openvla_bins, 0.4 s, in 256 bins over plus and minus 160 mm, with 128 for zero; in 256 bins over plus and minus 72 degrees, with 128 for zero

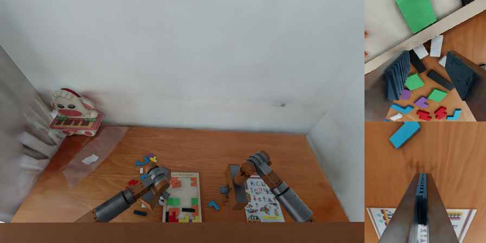R 213 342 800, -3 65 76, 0 -76 65, 0. L -106 355 818, -1 67 75, -47 66 -59, 42. Base. Camera 885, 0 -66 -75

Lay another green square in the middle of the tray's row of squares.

128 128 128 128 128 128 0 65 121 143 128 160 162 121 128 128 128
